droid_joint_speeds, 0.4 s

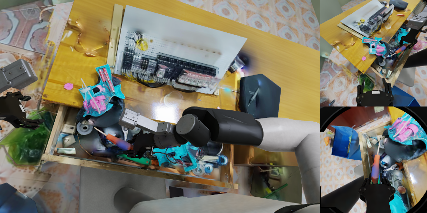R joints 53 36 -92 -115 85 50 -20, 221 62 124, -6 49 -87, 89 -37 -27, 31. L joints -97 100 120 -110 -38 19 -48, 323 337 201, 25 -45 -86, -88 -48 -1, 68. Camera 149 174 811, 29 -31 -91, -7 -95 30

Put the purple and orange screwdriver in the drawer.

[0.29, -0.44, -0.41, 0.06, 0.21, -0.02, -0.63, 1.00, 0.00, 0.00, 0.00, 0.00, 0.00, 0.00, 0.00, 0.02]
